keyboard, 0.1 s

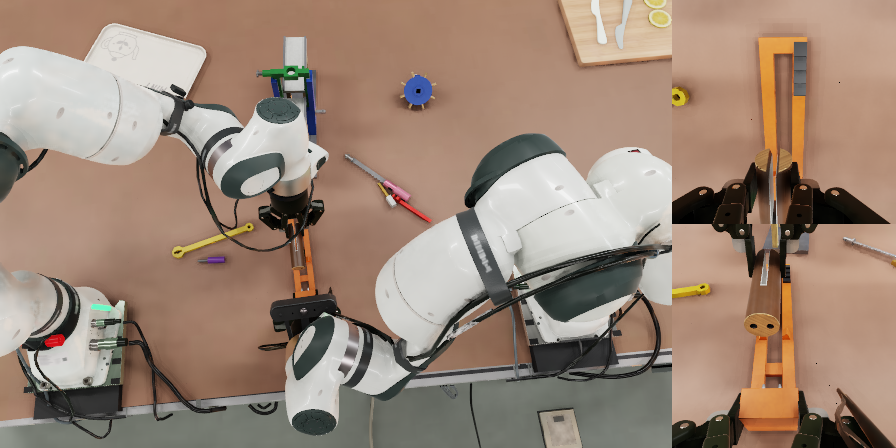R -75 1059 204, -10 71 70, 99 0 14, 45. L -100 1015 341, 1 97 -25, 99 2 12, 30. Camera 1088, -1 94 33, 100 1 0

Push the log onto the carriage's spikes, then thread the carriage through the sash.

R> x41 L> d1 f3 s2 x30
